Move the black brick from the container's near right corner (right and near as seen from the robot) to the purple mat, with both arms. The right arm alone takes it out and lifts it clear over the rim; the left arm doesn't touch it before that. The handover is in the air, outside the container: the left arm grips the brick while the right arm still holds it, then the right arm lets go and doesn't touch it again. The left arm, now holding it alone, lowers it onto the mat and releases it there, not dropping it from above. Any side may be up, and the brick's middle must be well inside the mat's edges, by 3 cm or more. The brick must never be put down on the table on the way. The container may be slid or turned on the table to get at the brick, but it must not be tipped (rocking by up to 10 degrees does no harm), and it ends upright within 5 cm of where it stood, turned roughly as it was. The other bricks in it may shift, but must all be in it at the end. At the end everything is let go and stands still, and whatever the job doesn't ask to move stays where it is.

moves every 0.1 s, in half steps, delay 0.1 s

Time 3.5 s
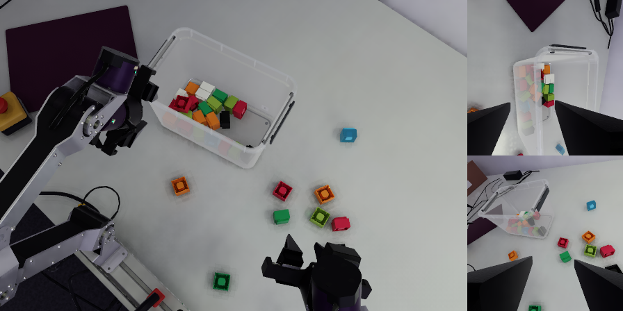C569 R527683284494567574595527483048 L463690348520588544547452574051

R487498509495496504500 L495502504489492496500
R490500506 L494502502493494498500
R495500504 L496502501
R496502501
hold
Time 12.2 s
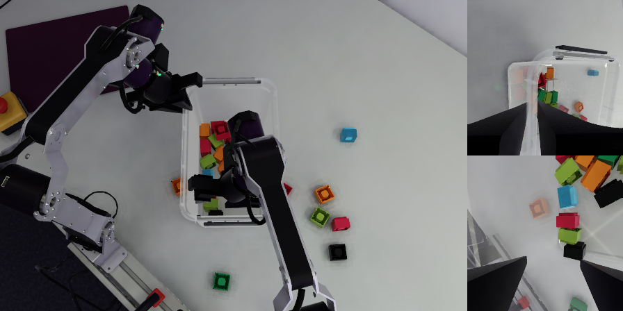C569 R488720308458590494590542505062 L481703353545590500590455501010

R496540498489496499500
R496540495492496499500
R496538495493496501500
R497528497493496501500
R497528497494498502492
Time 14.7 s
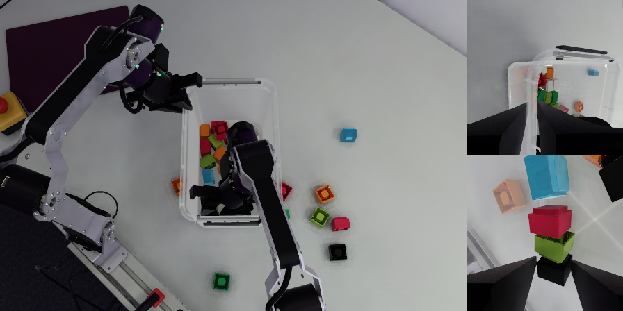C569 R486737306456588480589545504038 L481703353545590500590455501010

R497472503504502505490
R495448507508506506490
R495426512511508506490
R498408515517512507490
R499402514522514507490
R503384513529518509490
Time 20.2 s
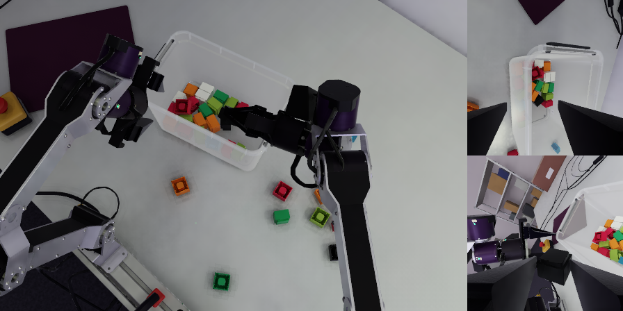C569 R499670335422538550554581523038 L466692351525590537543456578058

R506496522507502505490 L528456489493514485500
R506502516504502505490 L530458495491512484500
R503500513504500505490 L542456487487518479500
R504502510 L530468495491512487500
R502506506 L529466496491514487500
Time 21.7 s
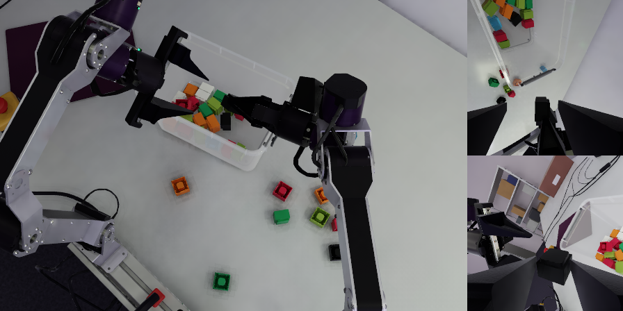C569 R500668339421531552550582527038 L489666342568573502550451571058

R500504500 L511492498495504497500
R500504500 L507496499
R500504500 L507496499496504498500
L509496498496504498500
L510494499497504497500
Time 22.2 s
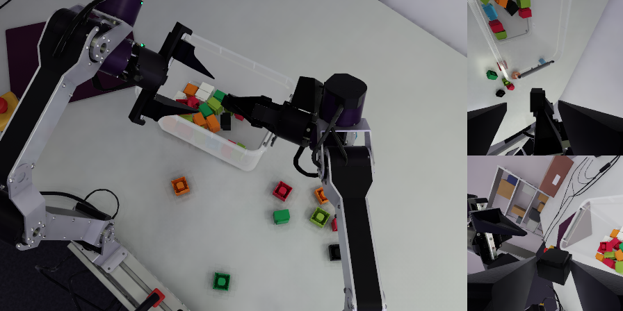C569 R500668339421531552550582527038 L491663341570571498551451571058

L507498499
L504502502
L501504502
L501504502
L500504503
L500504503
L500504503
L500504503
L500504503
hold
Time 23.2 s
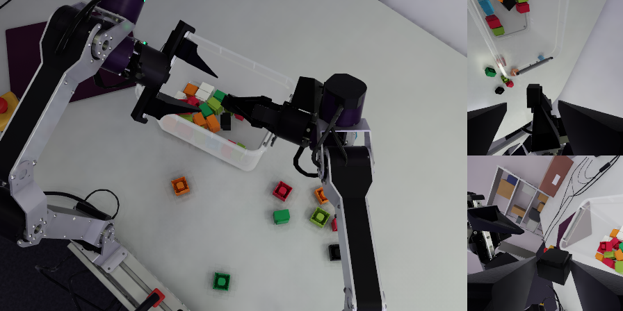C569 R500669340421532552550582527038 L492662341572570497551451571058

hold
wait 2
L511508498
L521514497
L534522494
L537526491
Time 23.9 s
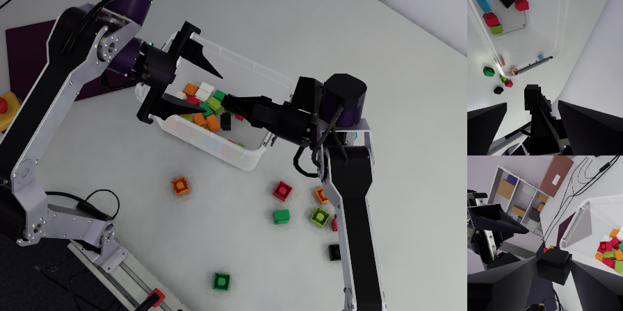C569 R500669340421532552550582527038 L495664342572570496551451571058

L532524491
L526520490
L522516494
L517514496
L513510497
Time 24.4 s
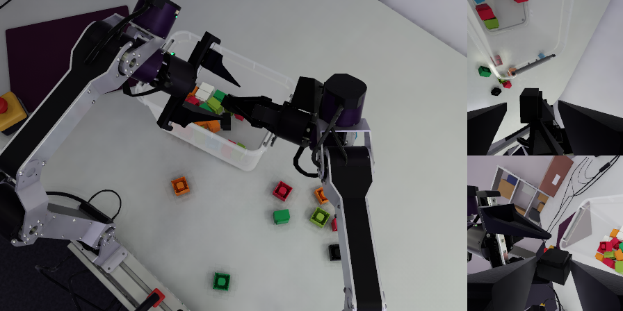C569 R500669340421532552550582527038 L502669341572570496552451571058

L510510496
L511510498
L511512498
L511510498
L507508499500500500460
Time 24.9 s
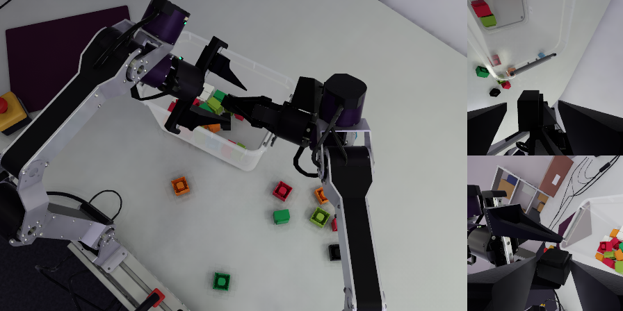C569 R500669340421532552550582527038 L505671340572570496552451570058

L504504499500500500460
L502502499500500500460
L500502500498500501475
L500502500498500501478
L499502498497500500478
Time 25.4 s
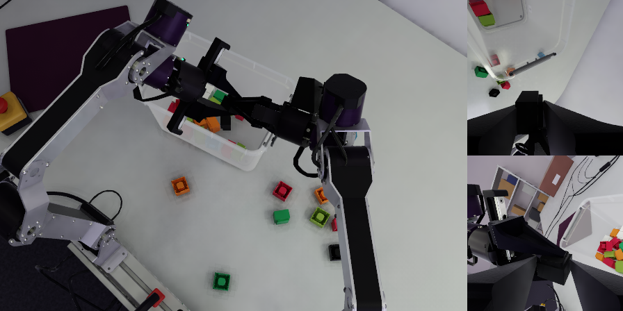C569 R500669339421532552550582527038 L505672340572570496552451570024

L499502498497500500478
hold
hold
L499504498
L500504497
hold
R500498500500500500533
R500500500500500500533
R500500500500500500528
R500500500500500500508
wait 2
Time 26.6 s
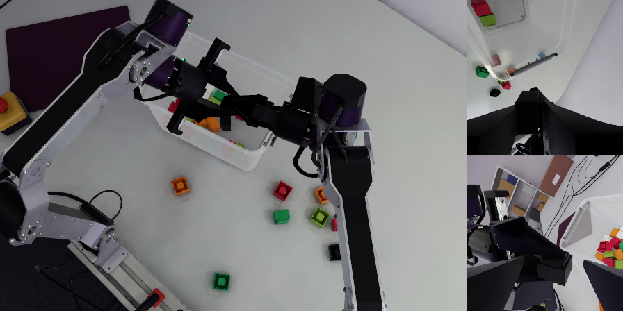C569 R500669339421532552550582527069 L505672340571570495552451570024

hold
R508496493
R516494488
R533488480 L489502509500498503490
R547478472 L479504518501498507490
R559472464 L461508531501500513490
R567468461 L450506543501498513490
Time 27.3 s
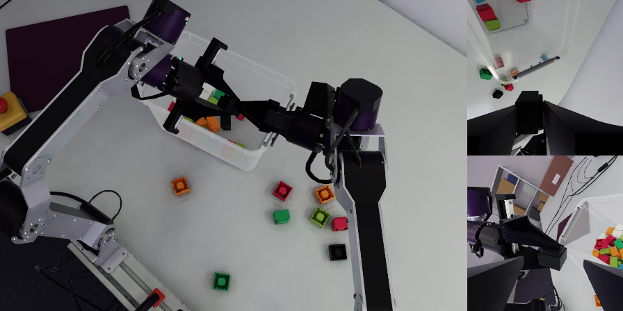C569 R506668336420532551550582527069 L503673341569572495554453570023

R549476471 L462504538499496508490
R538480477 L459508541499496511490
R533484477 L447510546500498516490
R531486475 L439512555500496518490
R528486481 L438512557499496517490
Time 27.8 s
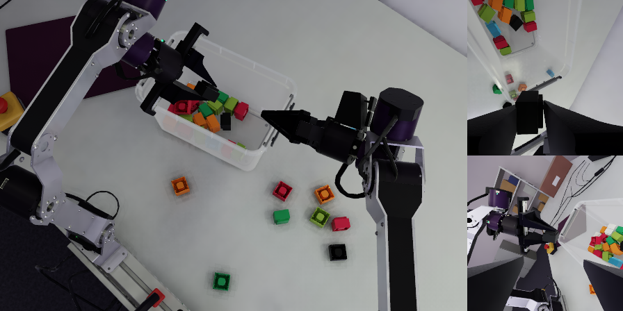C569 R516663330421532552550582527069 L492675350561579494559459569023

R522490486 L438514557499496517490
R516492488 L436516558500496518490
R511494491 L459510538499496511490
R505496493 L461512537499496511490
R500496497 L450518540499498514490
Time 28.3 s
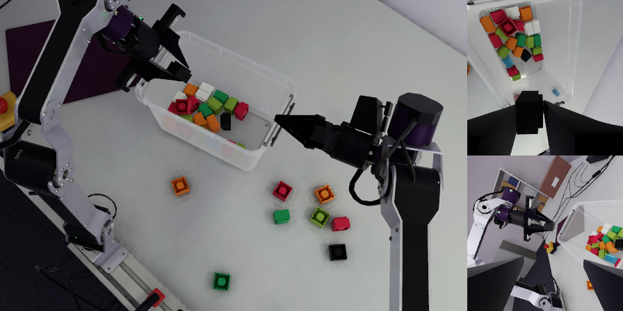C569 R520662328421532552551582527069 L480678360551586495563467570023

R499496496 L438522551499498517490
L459518535499498511490
L461520534499498511490
L452526539499500514490
L441530548499498517490
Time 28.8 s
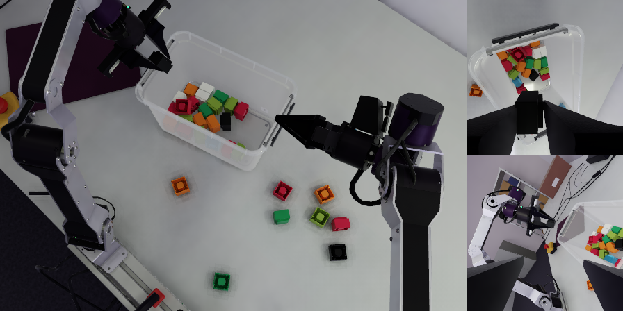C569 R520662327421532552551582527069 L469683369541591495567473570023

L440538550499498517490
L443540547500498516490
L442540546499498514490
L462526530499498508490
L464528531501498510490
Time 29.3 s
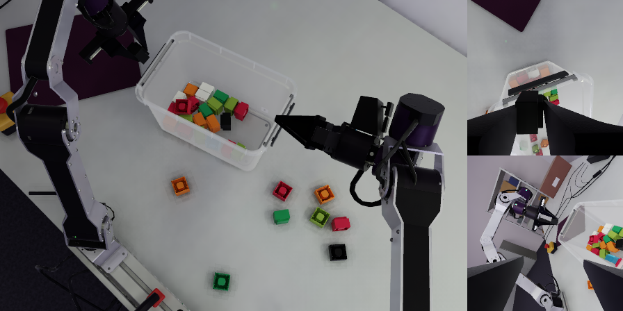C569 R520661327421532552550582527069 L457691379530595495569482570023

L455536537502500514490
L446544544500500516490
L464530529498498510490
L465532530499498508490
L456538535501500513490
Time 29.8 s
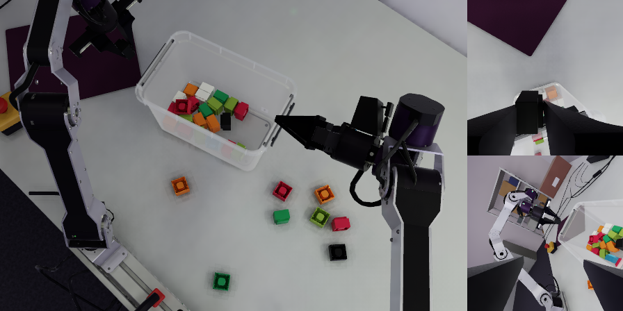C569 R520661327421532552550582527069 L448699386521598494570489571023

L447546543502500514490
L465534527499500508490
L465534527499500508490
L457538532501500513490
L452540539501500513490
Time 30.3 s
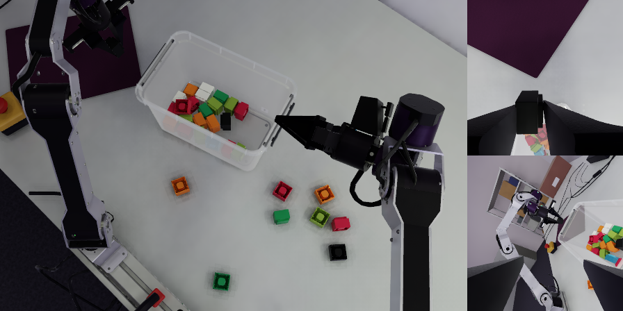C569 R520661327421532552550582527069 L439707393512599495571495570023

L465532527499498508490
L472528522501498507490
L475522519501500507490
L475520519501500507490
L479518518501500507490
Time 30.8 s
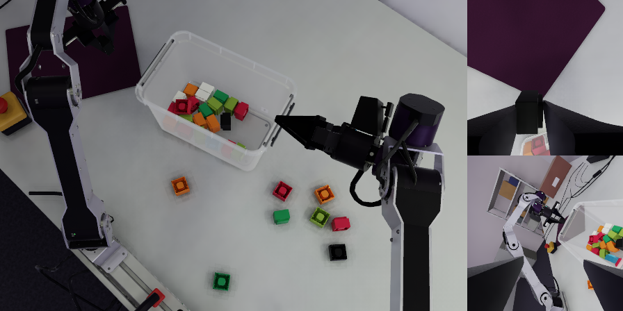C569 R520661327421532552550582527069 L432714398506600495571500571023

L482516516
L486510512
L487508509501500504490
L485508510
L486508512501502504490
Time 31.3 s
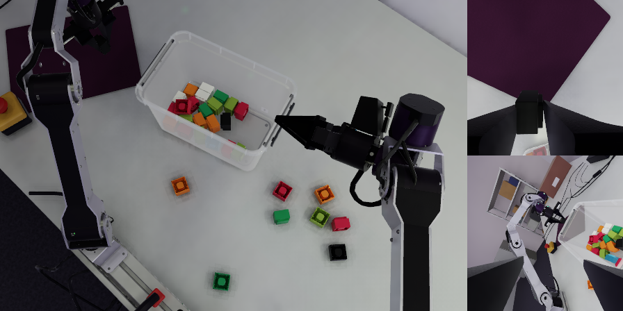C569 R520661327421532552550582527069 L429717401503600495571502571023

L485510510
L488508508
L491504505
L494500505
L495498504
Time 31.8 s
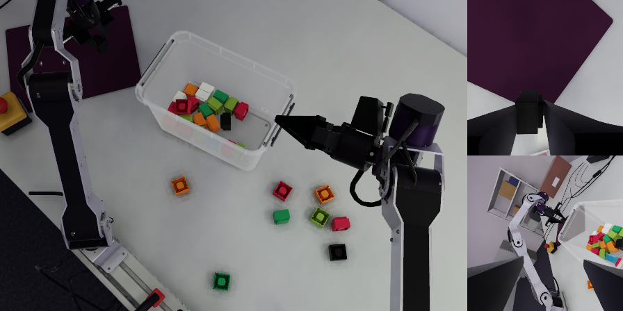C569 R520661327421532552550582527069 L428718402502600495571502570023

L494498502
L496500501
L496500501
L496498501
L495498504
L495498504
L496500501
L496500501
L496498501
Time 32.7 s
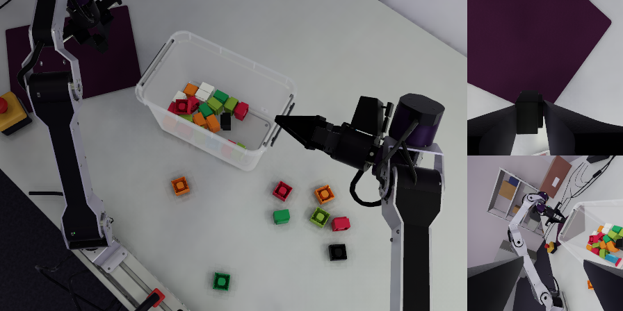C569 R520661327421532552550582527069 L427718402502600495571502570023

L496498501
L487504506
L476510513501500504490
L456526522
L444538530
L450560525
L463574516
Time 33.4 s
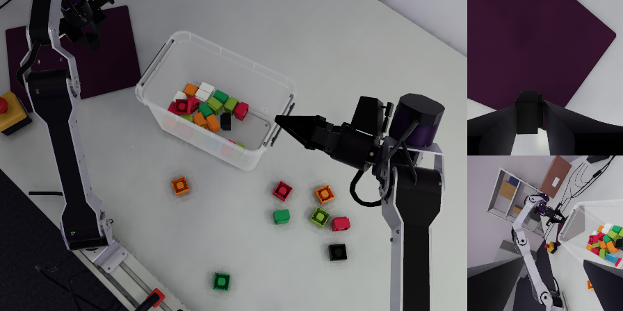C569 R520661327421532552550582527069 L421723407500600496571502570023

L483552504
L493542498
L496538501
L496536501
L497534497
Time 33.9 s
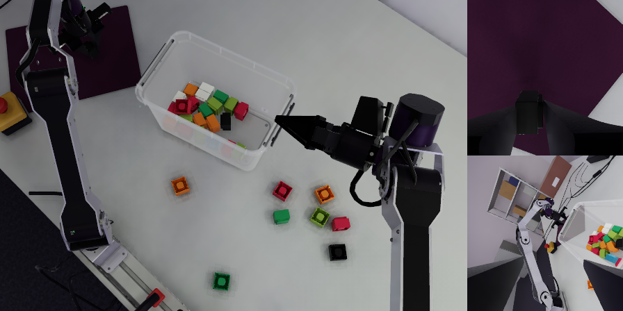C569 R520661327421532552550582527069 L417734408500600496571502571023

L497530497
L497526500
L497516500
L497506500
L497500500500500503533
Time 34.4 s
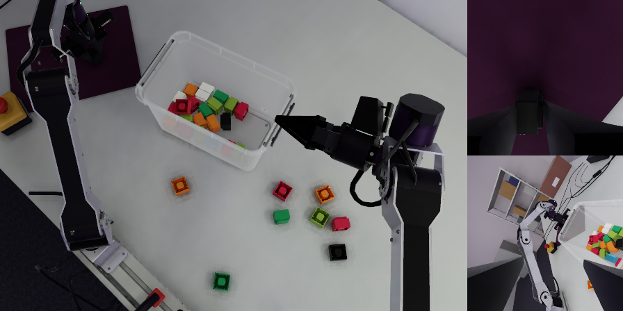C569 R520661327421532552550582527069 L417740408501600496571503571023

L497500503501500502533
L497500503501500502526
L498500501501500502507
hold
hold
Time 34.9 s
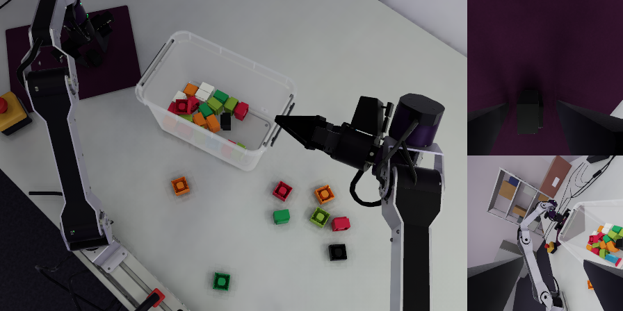C569 R520661327421532552550582527069 L417741408500600495571503571054

L497496503
L497484503
L497472503
L497446503
L497426505
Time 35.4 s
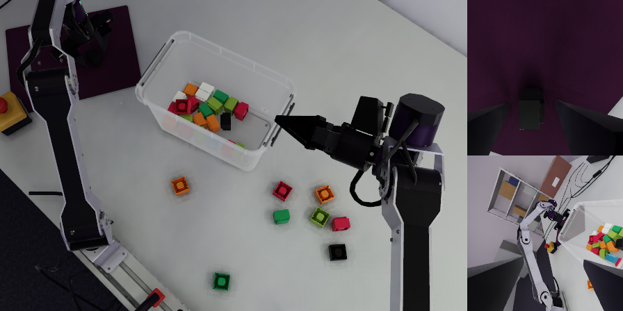C569 R520661327421532552550582527069 L417738407500600494571504571054

L495414510
L496412511
L495432510
L497456508
L495482504
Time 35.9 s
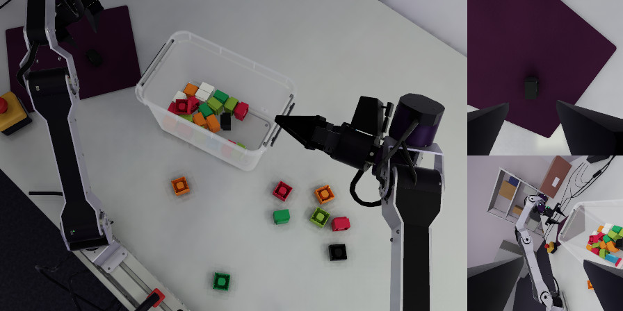C569 R520661327421532552550582527069 L417720408500600496571503571054

hold
hold
hold
hold
hold
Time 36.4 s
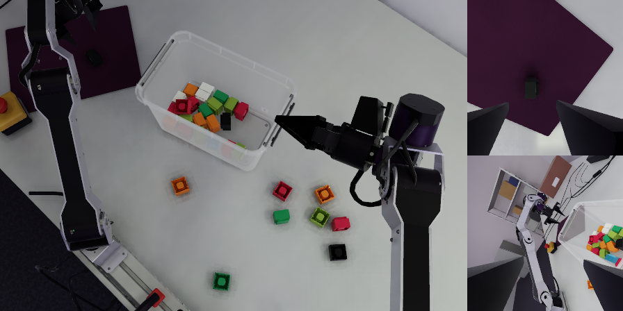C569 R520661327421532552550582527069 L417719409500600496571503571054

hold
hold
hold
hold
hold
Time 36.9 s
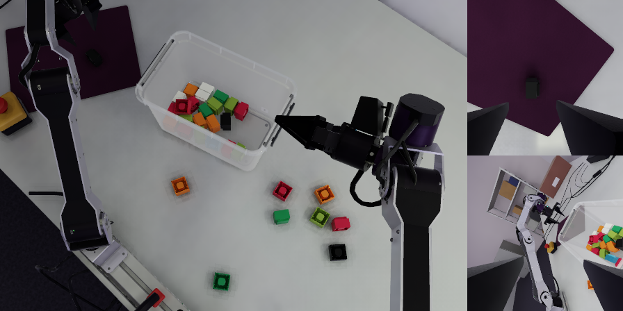C569 R520661327421532552550582527069 L417719409500600496571503571054

hold
hold
hold
hold
hold
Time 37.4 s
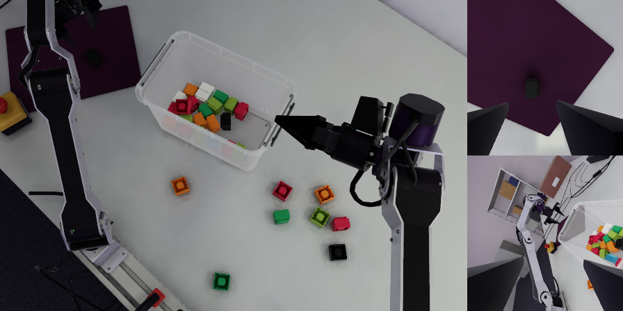C569 R520661327421532552550582527069 L417719409500600496571503571054

hold
hold
hold
hold
hold
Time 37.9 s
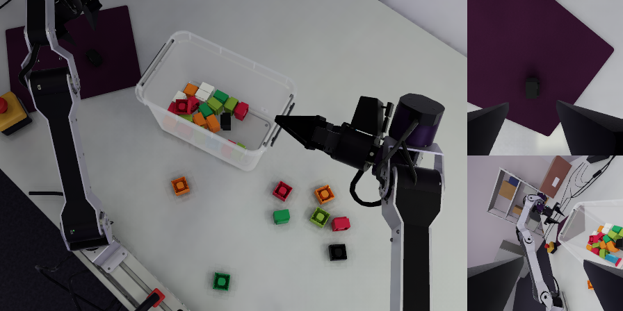C569 R520661327421532552550582527069 L417719409500600496571503571054

done
